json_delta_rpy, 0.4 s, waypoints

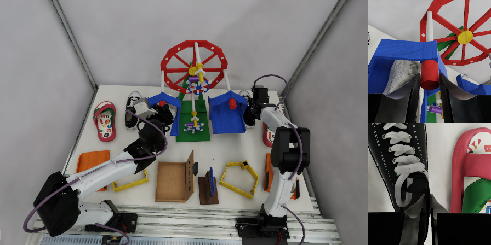R 530 -343 74, 64 -24 -73, -12 -97 22, 4. L 375 117 300, 100 10 1, 7 -82 56, 26. Camera -127 33 931, 57 0 -82, 3 -100 3

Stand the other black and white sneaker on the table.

{"right": {"position": {"x": 2.4, "y": 0.0, "z": -17.1}, "rotation": {"roll": -0.3, "pitch": -1.0, "yaw": 0.1}, "grip": 0.00}, "left": {"position": {"x": 0.0, "y": 0.0, "z": 0.3}, "rotation": {"roll": -0.1, "pitch": 0.1, "yaw": 0.2}, "grip": 0.00}}
